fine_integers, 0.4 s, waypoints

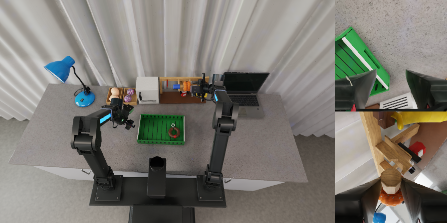R 575 -212 204, 59 60 -54, -67 -2 -74, 28. L 349 211 118, 21 -13 -97, 51 86 -1, 49. Camera -133 -39 1094, 50 0 -86, 0 -100 0
57457,-21216,20357,-17370,12680,-1730,2787,34894,21106,11762,7667,28003,-1045,4936

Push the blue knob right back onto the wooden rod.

57883,-21413,20131,-17314,12795,-1916,0,35175,21194,11873,7644,27853,-939,4998
